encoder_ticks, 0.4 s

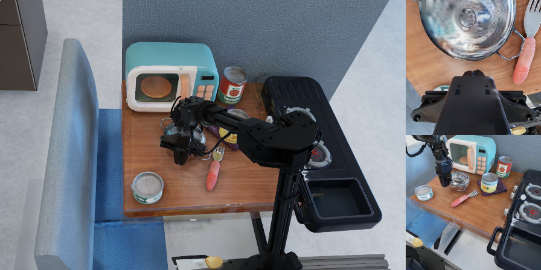R joints 23 15 19 2 56 38, 294 123 51, -2 -1 -100, -28 -96 2, 0. Camera -210 242 743, 63 -19 -76, -10 -98 17
2306,2218,2259,2068,2688,2478,0

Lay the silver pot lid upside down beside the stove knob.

2240,2283,2054,2073,2820,2709,37
